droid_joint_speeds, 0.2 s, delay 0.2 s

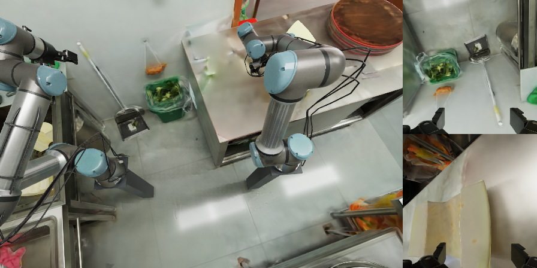R joints 93 -72 106 -106 -123 21, 479 -436 352, -23 -55 -80, 14 80 -59, 88. L joints 72 -125 112 -102 -82 -15, 376 508 649, 44 1 -90, 1 100 2, 87. Camera -270 -9 1331, 38 -2 -92, -8 -100 -1

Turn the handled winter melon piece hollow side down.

[-0.07, 0.06, 0.10, -0.21, -0.01, -0.09, 0.05, 0.00, 0.00, 0.00, 0.00, 0.00, 0.00, 0.00]
